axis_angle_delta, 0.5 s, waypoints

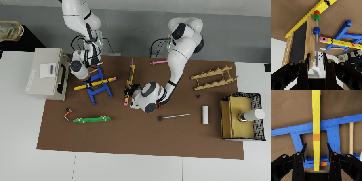R 442 -335 87, 0 0 -100, -95 -30 0, 46. L 493 -30 181, -56 -44 -71, 61 -79 0, 31. Camera 875 42 1449, -27 -1 -96, -4 100 0

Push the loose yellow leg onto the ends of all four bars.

right position: 0.0 0.0 0.0; gripper: 4.6
left position: -0.3 -0.2 0.8; rotation: -0.15 -0.06 -0.99 0.5; gripper: 3.0
